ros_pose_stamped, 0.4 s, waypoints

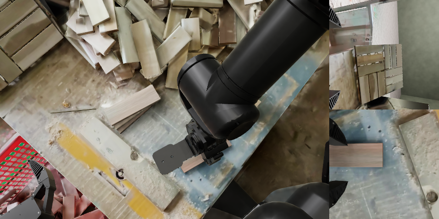R 238 -129 47, 1 0 -100, 97 -24 1, 59. L 473 221 175, 95 -17 -25, -17 -99 0, 94. Camera 221 12 825, 18 -17 -97, -69 -73 0
right_pose: {position: {x: 0.2381, y: -0.1291, z: 0.0469}, orientation: {x: 0.787, y: 0.617, z: 0.001, w: 0.003}}
right_gripper: {position: 0.0594}
left_pose: {position: {x: 0.4733, y: 0.2206, z: 0.1753}, orientation: {x: 0.789, y: -0.066, z: 0.609, w: 0.054}}
left_gripper: {position: 0.0944}

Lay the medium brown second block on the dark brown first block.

right_pose: {position: {x: 0.3708, y: -0.0800, z: 0.0560}, orientation: {x: 0.754, y: 0.657, z: 0.013, w: 0.002}}
right_gripper: {position: 0.0603}
